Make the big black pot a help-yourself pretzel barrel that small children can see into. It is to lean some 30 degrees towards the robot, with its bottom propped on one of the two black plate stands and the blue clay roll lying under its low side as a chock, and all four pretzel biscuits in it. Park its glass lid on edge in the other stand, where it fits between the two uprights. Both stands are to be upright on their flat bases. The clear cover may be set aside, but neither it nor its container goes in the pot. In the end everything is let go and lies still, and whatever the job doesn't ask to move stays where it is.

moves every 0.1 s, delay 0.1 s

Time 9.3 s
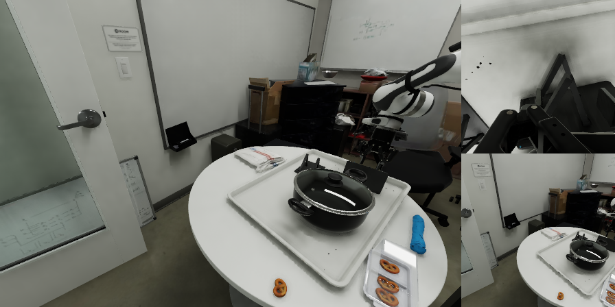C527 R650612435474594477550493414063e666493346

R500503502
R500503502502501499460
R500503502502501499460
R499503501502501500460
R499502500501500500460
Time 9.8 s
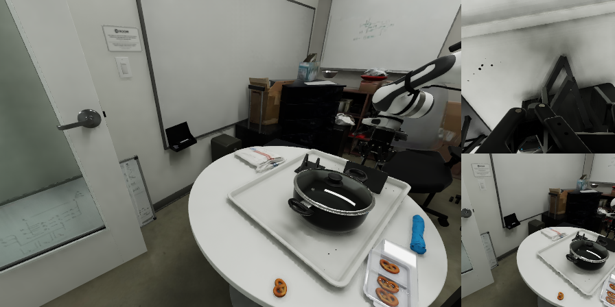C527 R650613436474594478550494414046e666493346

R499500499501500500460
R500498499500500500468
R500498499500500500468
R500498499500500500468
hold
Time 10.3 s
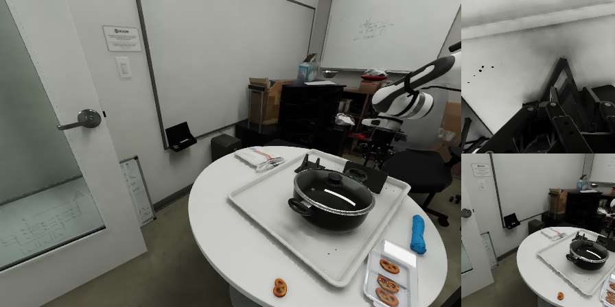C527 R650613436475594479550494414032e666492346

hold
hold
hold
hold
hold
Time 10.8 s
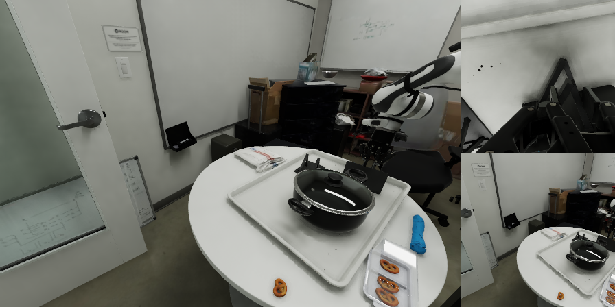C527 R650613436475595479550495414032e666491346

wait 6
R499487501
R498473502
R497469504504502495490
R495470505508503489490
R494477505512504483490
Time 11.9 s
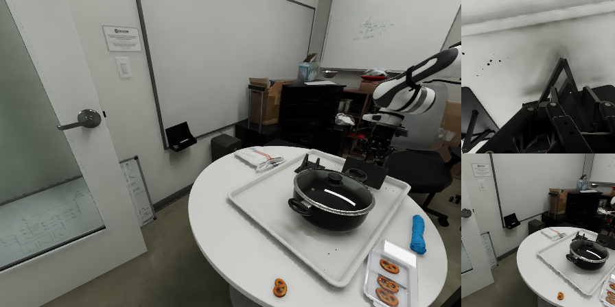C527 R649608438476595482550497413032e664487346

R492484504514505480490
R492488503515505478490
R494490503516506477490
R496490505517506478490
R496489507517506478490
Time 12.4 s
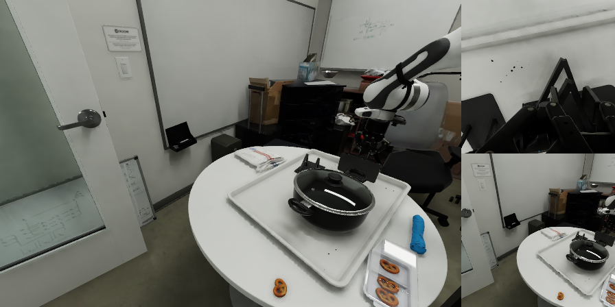C527 R646602443498600502546503411032e650475341

R496489509517506478490
R495489511518506478490
R494489513518506479490
R493492515519505479490
R493496516518504481490
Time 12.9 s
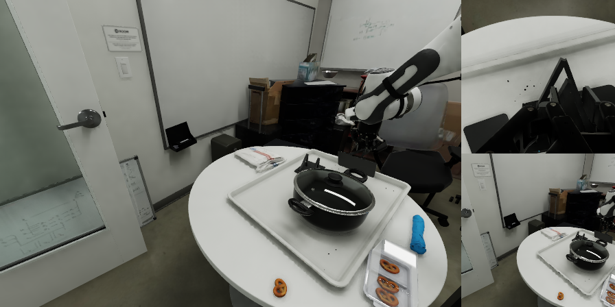C527 R644596445527593523541510409032e633474332

R493500516517504482490
R494504515514503486490
R494507515511501489490
R494512515508500492490
R494516515506499495490
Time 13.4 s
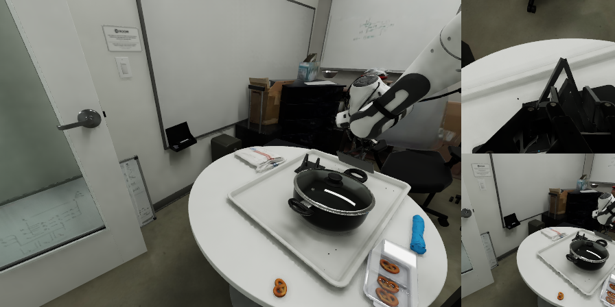C527 R643595447542585533539515409032e623480326

R493519515505499497490
R493521514504499498490
R491522513504499499490
R489523512504499499490
R486523510504499499490
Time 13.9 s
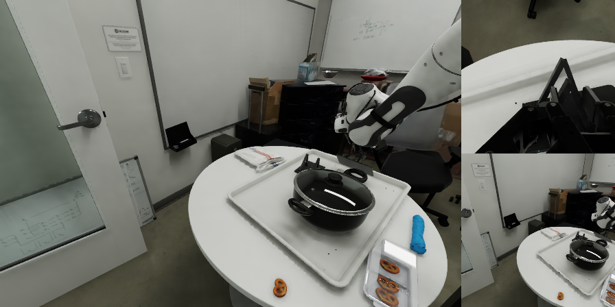C527 R644599447545583534539516409032e621484326

R483523508503499500490
R478522504503498500490
R473521499503498500490
R470521496503498500490
R469520495
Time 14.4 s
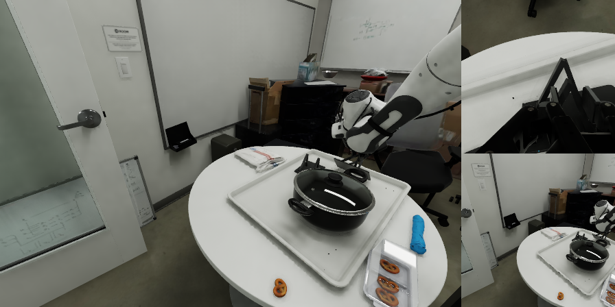C527 R640604445545582535539516410032e620488325

R474517497
R478517499
R482518499
R484519499
R484521498
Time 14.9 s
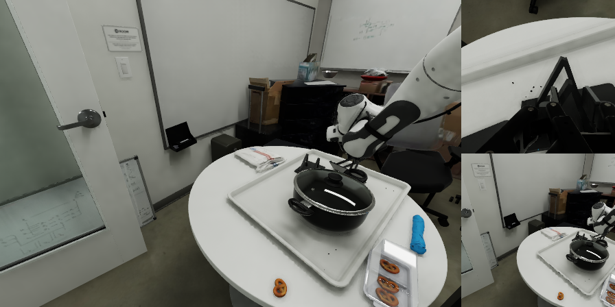C527 R635606443545582536540517410032e618489324

R483522498
R483524497
R483525496
R485525497
R487524498
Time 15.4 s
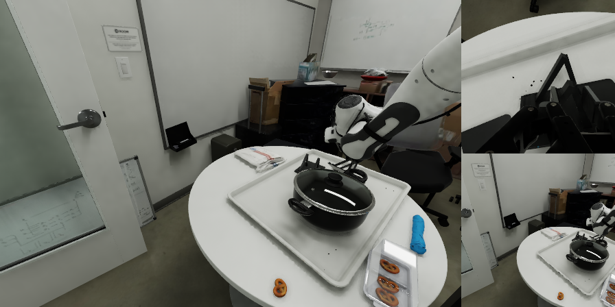C527 R633607442545582536540518410032e617490323

R489523500
R491522500501500500518
R492522501501500500519
R493521500500500500519
R494514503500499500512
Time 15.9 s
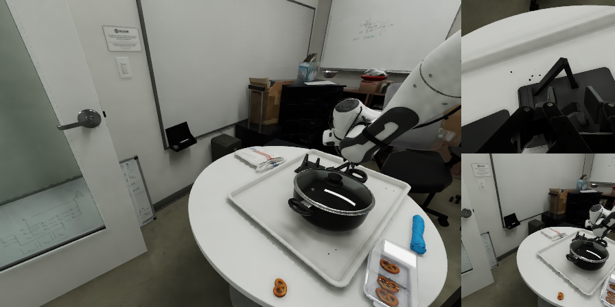C527 R631612440546582536540517410047e617492323

R494501508
R495491510
R496488508
R499490503
R500493498
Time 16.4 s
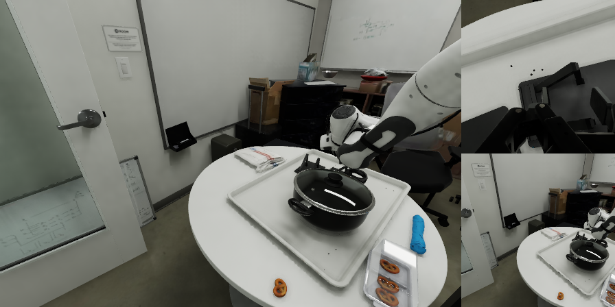C527 R630614443545581538541519411050e618496324

R501496495
R501498494
R502499493
R502500493
R501500493
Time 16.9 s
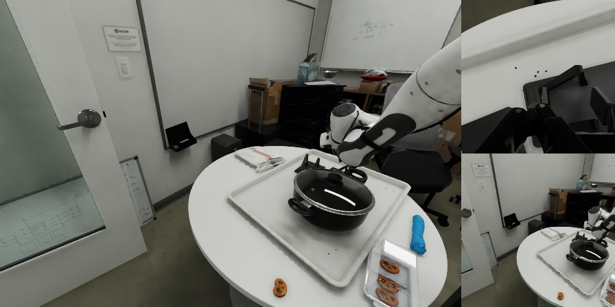C527 R630613443544581538540519411050e618495324

R500499495
R500499496
R500499498
hold
hold
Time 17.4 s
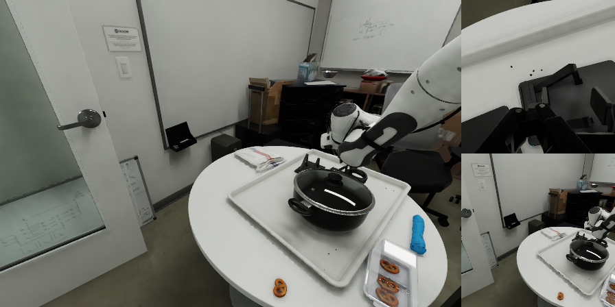C527 R630613442545582537541518410050e618494324

hold
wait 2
R498486499
R495473496
R497456487497497503500
R500443477493493505500
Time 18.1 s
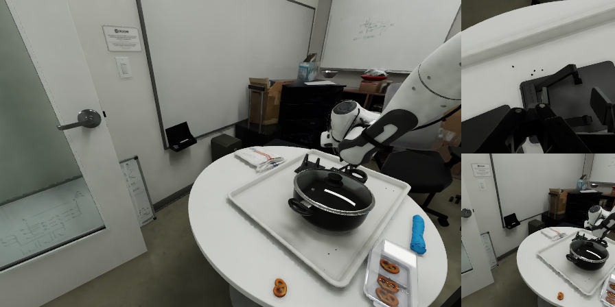C527 R629609442544582537541518411050e618490323

R510455465491492507500
R515472455491492508500
R520489449492492509500
R516499458494493507500
R517502460495494508500
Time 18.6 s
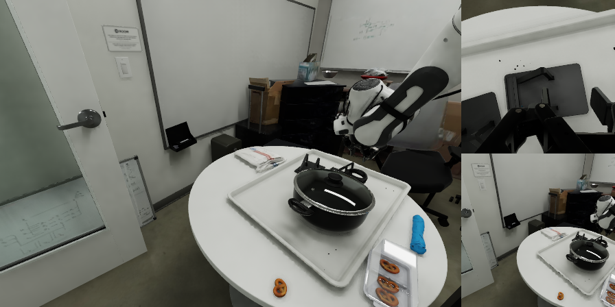C527 R633597430537588530548510413050e619470320

R517501462495493508500
R519499461495493508500
R517497470496494507500
R516497469496495508500
R514499467496494508500
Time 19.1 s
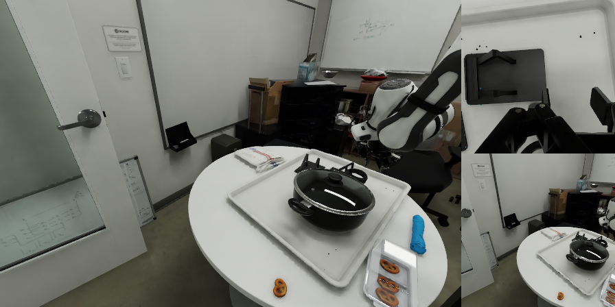C527 R639600414529593524554505416050e625458319

R516502463496494508500
R514500471497495507500
R513502470497495507500
R512504468497495507500
R512507464496494508500
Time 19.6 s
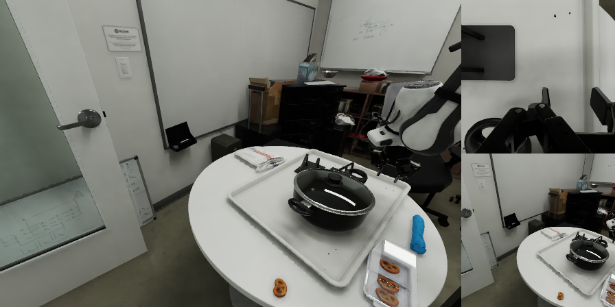C527 R642602400521596518560502420050e633450321

R512505472497496507500
R511506472497496506500
R511508471497496506500
R510511466497495507500
R510509473498497506500
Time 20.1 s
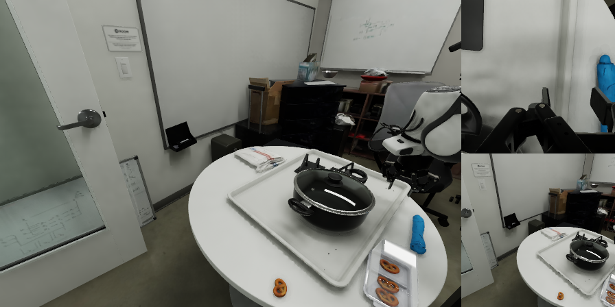C527 R643606385513599510567499426050e642446323

R511510472498497506504
R511510473497497506500
R510510473497497505500
R511508479498498505500
R510507484499499504500
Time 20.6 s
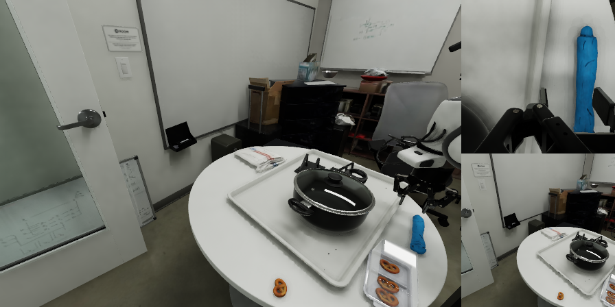C527 R644612370505600502572498431054e650445326

R510506488500499504500
R509505491500500503500
R509505494
R509505496501501502500
R508504498
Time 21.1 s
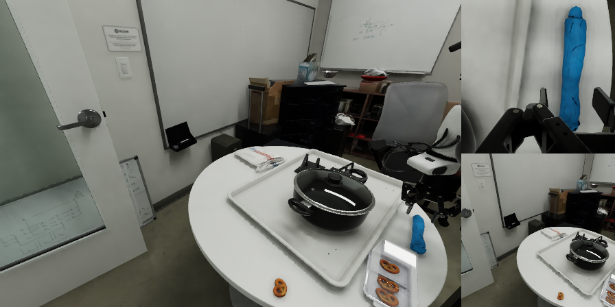C527 R645613364503600499575498434054e654445328

R508505498501501502500
R509505499
R509505499501501502500
R509505502502502502500
R509504505502502502500
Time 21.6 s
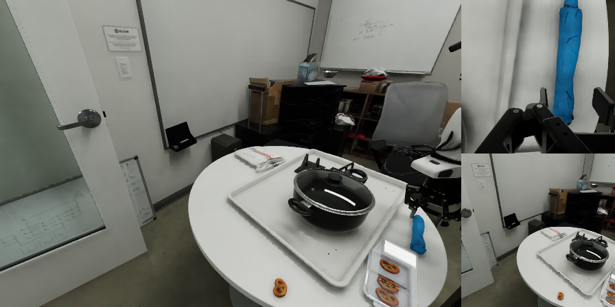C527 R645614360501600497576497435054e655445328

R509504507503503501500
R508504507503503501500
R508504507503503501500
R508504507502503501500
R507504506502503500500
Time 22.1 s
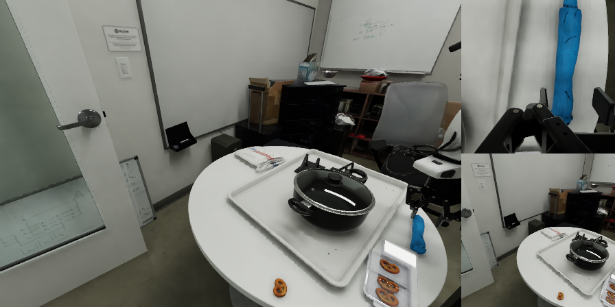C527 R646614361500600499576499435054e656446329

R505505504
R502505502
R500504501
R500502501
R500501502
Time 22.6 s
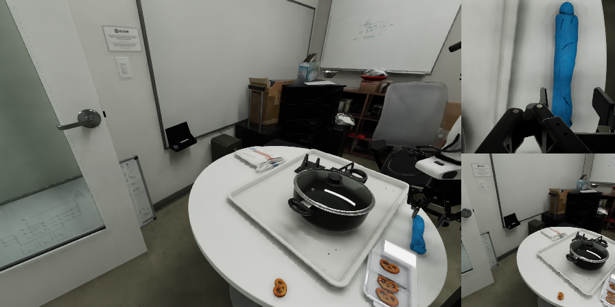C527 R647615361500600500575500434054e657446330

R499500503
R500500503
hold
hold
hold
hold
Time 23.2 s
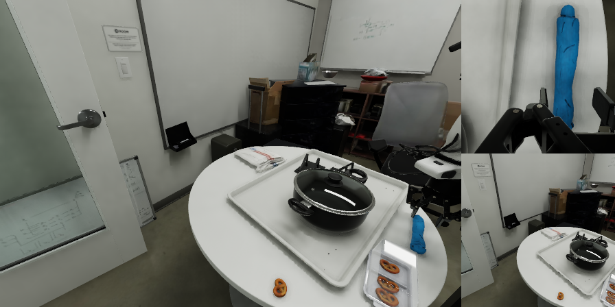C527 R647615362500600500574500433054e657447330

hold
hold
hold
hold
hold
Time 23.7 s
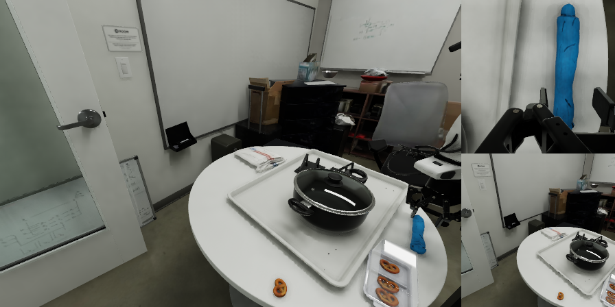C527 R647615362500600500575500433054e657447330

hold
R500511499499499500500
R499520499
R499521499
R500523500
R499522501501499501500
R499520503
R499518503
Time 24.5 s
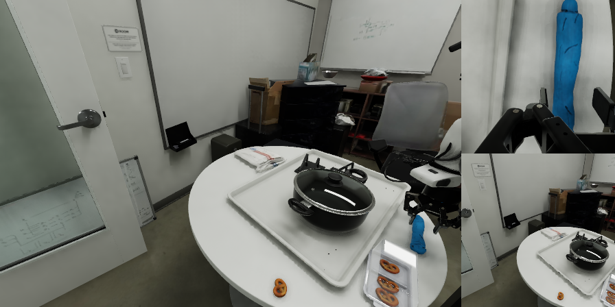C527 R647622361501600498575498434054e656452333

R499515503
R499511503
R499510503
R499509503
R499510503502499501500
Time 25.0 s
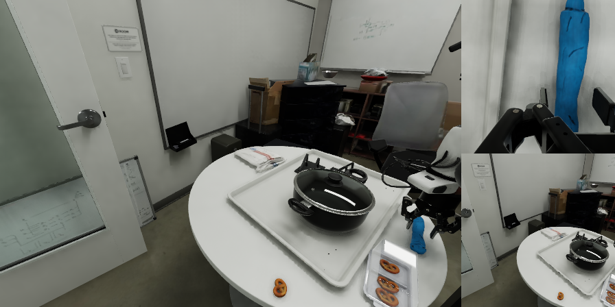C527 R647627361501600498576498435054e655457336

R499508503
R499506503
R499504502
R499502502
R499501502
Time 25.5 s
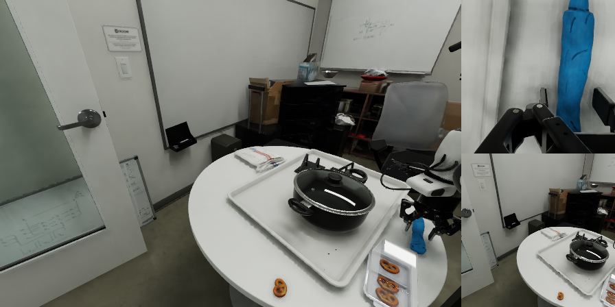C527 R647629361501600498576498435054e655459337

R499500502
hold
R500500500501500501460
R500500500500500500460
R500500499500500500460
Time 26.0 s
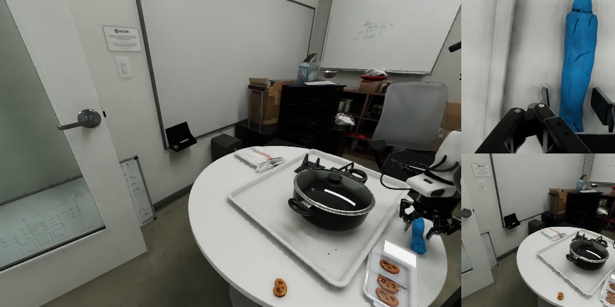C527 R647629361500600500576500435047e655460337

R500499499500500500460
R499499500500500500468
R498499501500500501476
R498499501500500501479
R498499501500500501479
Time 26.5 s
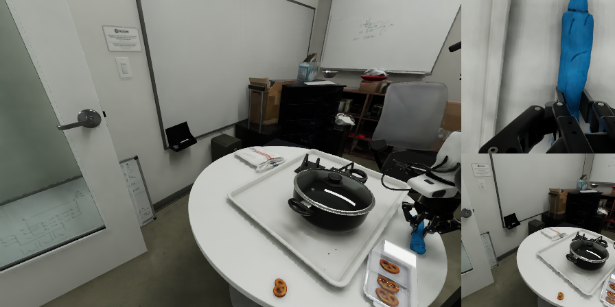C527 R647629361500600500576499435021e655460337

R498499501500500501479
R498499501
R498499501
R498499501
R498499501
R498499501
R498499501
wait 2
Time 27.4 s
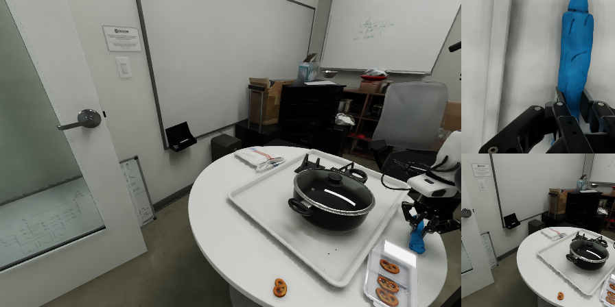C527 R647629361499600500576500435021e656459337

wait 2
R501487500500501499490
R501474500500502499490
R504458512500506499490
R509445520499509499490
R514453529497511499490
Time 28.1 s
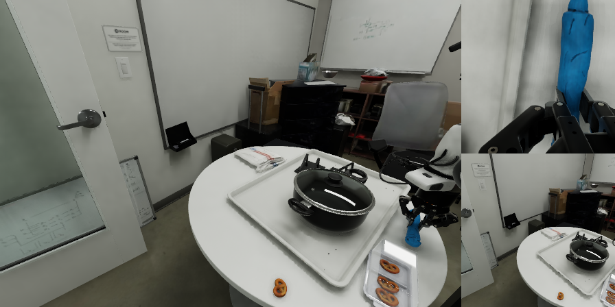C527 R645624366498600502575503434021e656456335

R517466533496511499490
R517481535496510499490
R513493523496508499490
R510500525496507499490
R508503528496507499490
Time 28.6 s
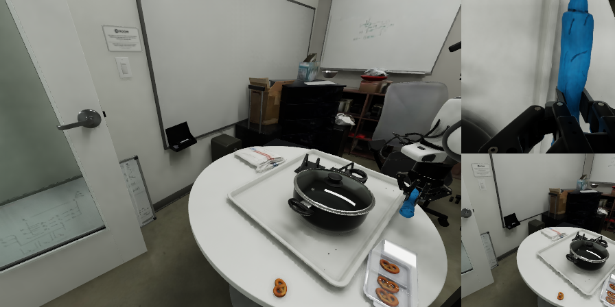C527 R650612381499600503569503428021e663448332

R508505536497508499490
R506507527497507499490
R507510529497508499490
R508513531496509499490
R508513533496509500490
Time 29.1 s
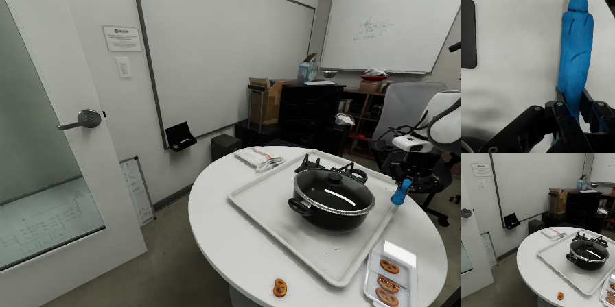C527 R652611393499600503566503425021e665451334

R507522531496508500490
R506528524496507500490
R503532516496506500490
R500533508496505500490
R498531502496505500490
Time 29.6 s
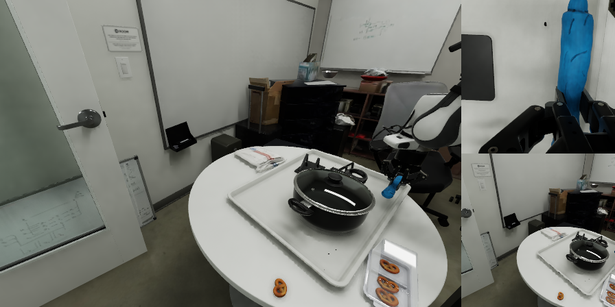C527 R655616404499600503562503422021e667458338

R498527499496504500490
R498523497497504500490
R499520497497504500490
R500516497497504500490
R500515497498504500490
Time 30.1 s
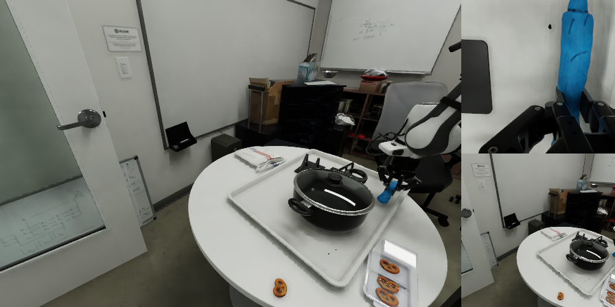C527 R655623405499600502562502422021e666465341

R500516496498504500490
R500516496498504500490
R499514496498503500490
R499511497498503500490
R499509497498503500490
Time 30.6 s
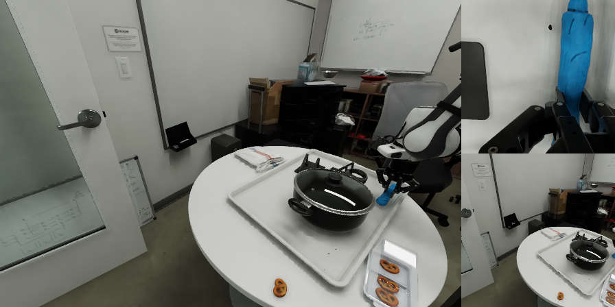C527 R655626405499600501562502421021e666467342

R500507496498503500490
R500507496498503500490
R500507495498503500490
R500507495498503500490
R500505496498503500490
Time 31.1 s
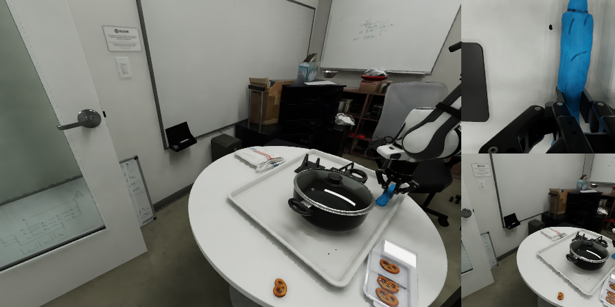C527 R654627405499600501561501421021e666468342

R500502498
R500501498
R500501497
R500501497
R500501497
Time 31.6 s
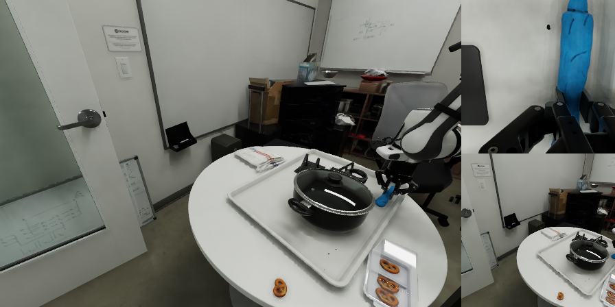C527 R654628405499600500559501419021e666469343

R500501497
R500501498
R500501498
R500500498
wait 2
R500500499500499499514
R500500499500499499514
R500500499500499499514
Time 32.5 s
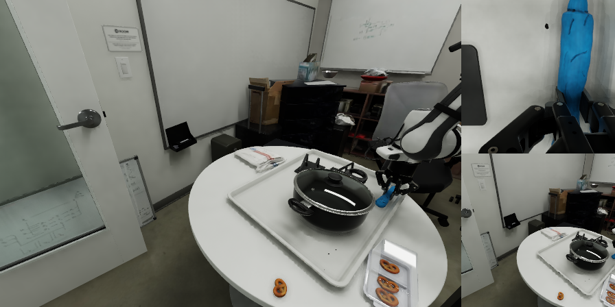C527 R654628404499600499559500419024e666469343

R501500501501499499507
R503500500
R504499501
R504499501
R504499501
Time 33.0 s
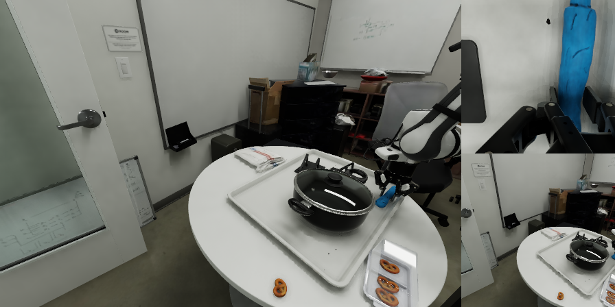C527 R654628404499600499560499420034e665469342

R504499501
R503499501
R503499501
R501486500
R500472499
R498449498504502494500
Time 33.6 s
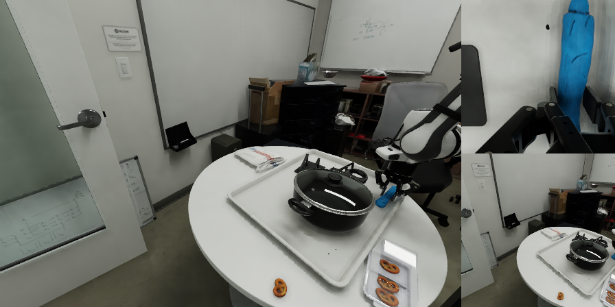C527 R655628405500600500559500420034e664467341

R495429498507503489500
R479419494510503483509
R462416489511503480509
R464440486508502486511
R461445482507503486500
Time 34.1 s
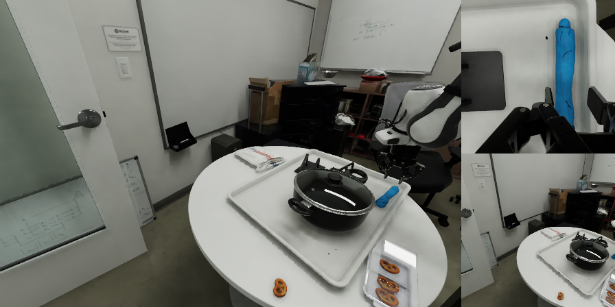C527 R652606406517598510556499417044e650453331

R465447482507504484500
R463445484509505480500
R452443483511506478500
R448453482511505480509
R449464484510504481509
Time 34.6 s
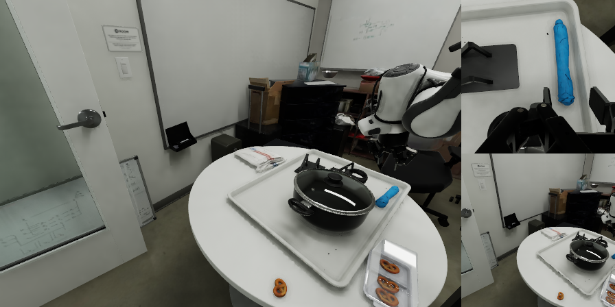C527 R636587401540590520551497414049e629444312

R455474489509504483507
R458483495508504483500
R458491499509504483500
R455496501509503482500
R465500503507502486500
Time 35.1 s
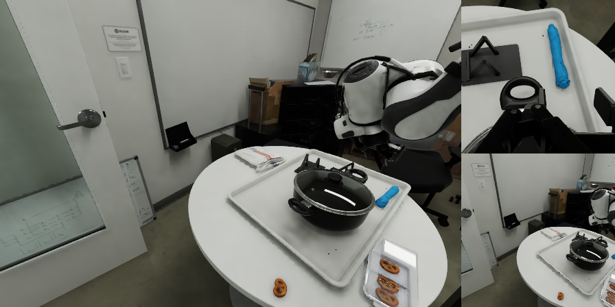C527 R618577393559576527545497411057e616447297

R462503502507501486508
R460505501507502486508
R453505499508502485507
R458506499506502487500
R456508496506502487500
